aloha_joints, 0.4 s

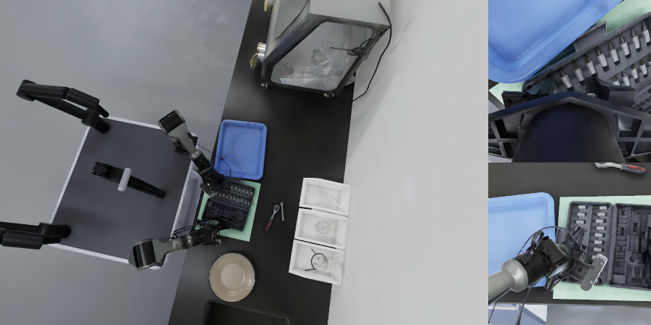R joints 29 103 -55 29 40 95, 267 -74 30, 3 35 -94, 100 5 5, 0. L joints -40 93 -47 13 34 71, 261 115 42, 30 -7 -95, 81 -50 29, 43. Camera 400 -88 1337, -4 25 -97, 98 20 1
[-0.698, 1.626, -0.821, 0.221, 0.588, 1.237, 0.51, 0.499, 1.791, -0.961, 0.507, 0.690, 1.649, 0.00]

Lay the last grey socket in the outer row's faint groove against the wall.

[-0.629, 1.488, -0.794, 0.151, 0.664, 1.062, 0.52, 0.504, 1.817, -0.952, 0.505, 0.679, 1.656, 0.00]
